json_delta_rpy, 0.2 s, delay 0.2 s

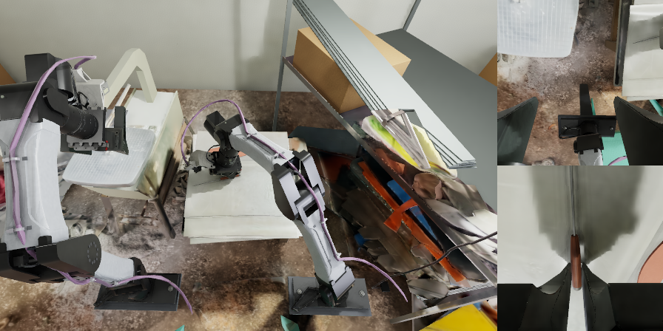R 353 33 28, -7 25 -96, 97 26 -1, 11. L 273 317 283, 46 0 -89, 3 -100 1, 87. Camera -91 -28 811, 53 0 -85, 2 -100 1

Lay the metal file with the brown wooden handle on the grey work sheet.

{"right": {"position": {"x": -0.1, "y": -0.3, "z": 0.0}, "grip": 0.00}}
